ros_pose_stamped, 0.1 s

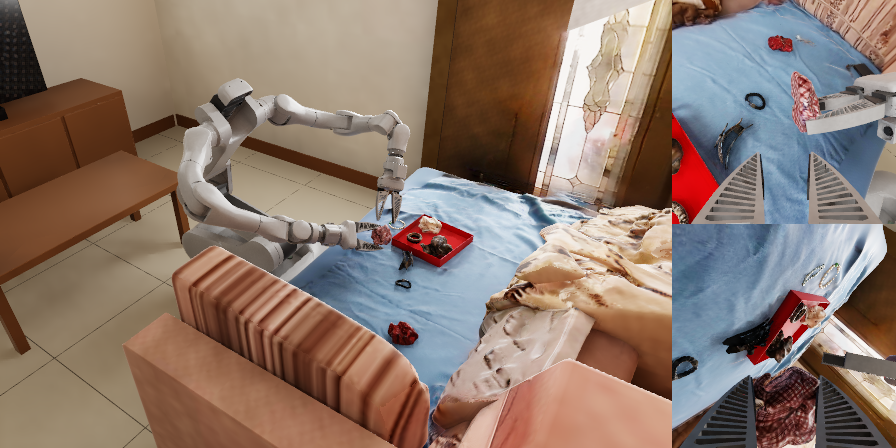R 609 60 151, 53 78 -32, -47 59 66, 73. L 587 156 176, 22 -62 -76, -73 -62 29, 54. Camera 1319 -1300 1257, -46 69 -56, 83 55 0
right_pose: {position: {x: 0.6088, y: 0.0599, z: 0.1512}, orientation: {x: -0.085, y: 0.809, z: 0.444, w: 0.374}}
right_gripper: {position: 0.0728}
left_pose: {position: {x: 0.5871, y: 0.1556, z: 0.1760}, orientation: {x: 0.869, y: -0.349, z: 0.232, w: 0.262}}
left_gripper: {position: 0.0538}

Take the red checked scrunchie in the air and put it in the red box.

right_pose: {position: {x: 0.6085, y: 0.0600, z: 0.1511}, orientation: {x: -0.084, y: 0.809, z: 0.445, w: 0.374}}
right_gripper: {position: 0.0689}
left_pose: {position: {x: 0.6102, y: 0.1169, z: 0.2128}, orientation: {x: 0.878, y: -0.333, z: 0.210, w: 0.272}}
left_gripper: {position: 0.0582}
